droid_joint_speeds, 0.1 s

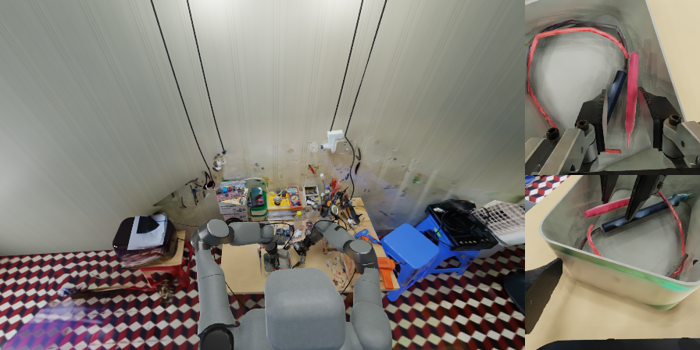R joints 4 68 -76 34 58 34 -81, 468 -51 31, -37 73 -57, 89 45 0, 100. L joints 147 78 -74 -77 -62 19 43, 434 6 35, -19 -19 -96, -97 21 15, 25. Camera -112 66 1334, 70 0 -71, -3 -100 -3

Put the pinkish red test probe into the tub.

[0.01, -0.01, 0.01, -0.03, 0.02, 0.00, -0.05, 0.00, -0.12, -0.05, -0.01, -0.06, -0.01, 0.02, 0.08, 0.74]
